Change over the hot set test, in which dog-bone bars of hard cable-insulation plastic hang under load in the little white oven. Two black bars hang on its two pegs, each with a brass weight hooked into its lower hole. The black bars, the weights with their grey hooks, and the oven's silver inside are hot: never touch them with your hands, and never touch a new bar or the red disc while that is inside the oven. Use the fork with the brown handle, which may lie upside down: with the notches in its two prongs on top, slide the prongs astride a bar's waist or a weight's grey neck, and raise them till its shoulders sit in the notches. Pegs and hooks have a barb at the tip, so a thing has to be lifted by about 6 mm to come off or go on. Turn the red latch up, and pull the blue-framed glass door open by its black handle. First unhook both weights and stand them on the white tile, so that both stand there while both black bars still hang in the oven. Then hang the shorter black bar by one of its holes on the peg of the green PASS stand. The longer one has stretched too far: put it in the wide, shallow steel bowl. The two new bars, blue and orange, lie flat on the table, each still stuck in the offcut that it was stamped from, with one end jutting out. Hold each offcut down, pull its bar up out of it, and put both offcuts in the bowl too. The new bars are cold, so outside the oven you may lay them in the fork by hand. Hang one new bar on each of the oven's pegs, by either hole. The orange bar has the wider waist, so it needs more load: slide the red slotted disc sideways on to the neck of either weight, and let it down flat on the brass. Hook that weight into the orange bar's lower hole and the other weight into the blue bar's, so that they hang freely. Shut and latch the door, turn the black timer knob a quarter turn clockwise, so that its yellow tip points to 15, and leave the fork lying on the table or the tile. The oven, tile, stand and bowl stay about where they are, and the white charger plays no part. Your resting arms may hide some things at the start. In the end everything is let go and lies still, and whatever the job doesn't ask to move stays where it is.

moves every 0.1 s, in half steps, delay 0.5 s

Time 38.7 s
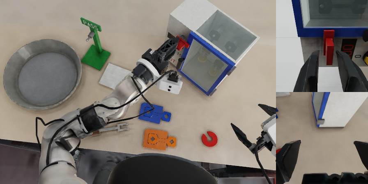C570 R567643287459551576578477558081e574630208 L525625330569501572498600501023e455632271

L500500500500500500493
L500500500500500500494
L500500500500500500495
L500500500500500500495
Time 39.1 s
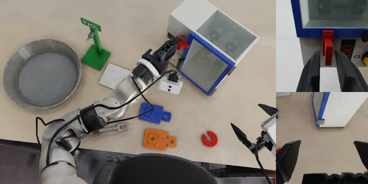C570 R567643287459551576578477558081e574630208 L525625330570501572499600500018e455632271

L500500500500500500495
L500500500500500500495
L500500500475500474506
L500500500450500448500
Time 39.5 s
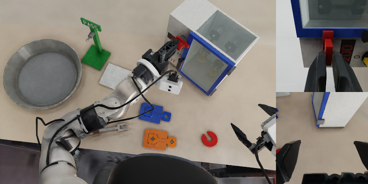C570 R567643287459551576578477558081e574630208 L525625330570501572499600500008e455632271

L498498502431498429500
L498498500426500425500
L498500500424500424500
L498500500426502423500
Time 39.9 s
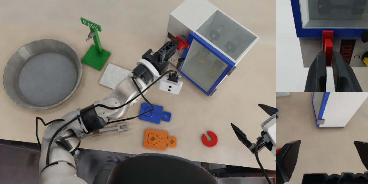C570 R567643287459551576578477558081e574630208 L525626330570501572499600500008e455632271

L498500500426502423500
L498500500426502425500
L500500498426502425500
L500500498428502425500
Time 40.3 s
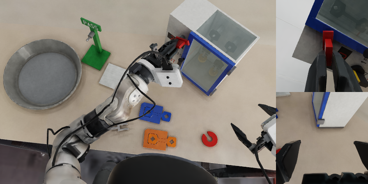C570 R567643287459551576578477558081e574630208 L525625330569500573533589468008e459637268

L499500496453500451500
L501500496480500477500
L503498495
L503498495
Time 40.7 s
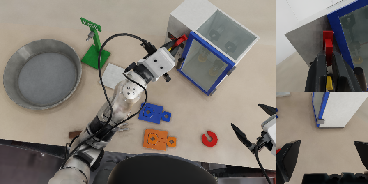C570 R567643287459551576578477558081e574630208 L524626331569501573568535436008e468642263

L503498495
L503498495
L503498495
L503498495
